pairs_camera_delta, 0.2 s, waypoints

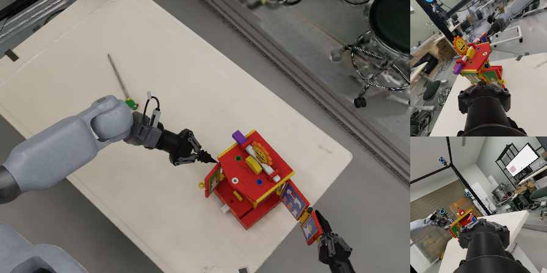R 269 184 1222, -32 -87 36, 75 0 66, 0. L 25 63 1278, 80 36 49, -42 91 2, 0. Camera 1335, 0 -42 -91

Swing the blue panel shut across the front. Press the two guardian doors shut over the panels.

R: position x=-13 y=-7 z=+0 rotation rx=+0.1 ry=-0.3 rz=+0.6 | L: position x=-13 y=+17 z=-9 rotation rx=+0.1 ry=-0.5 rz=+0.0
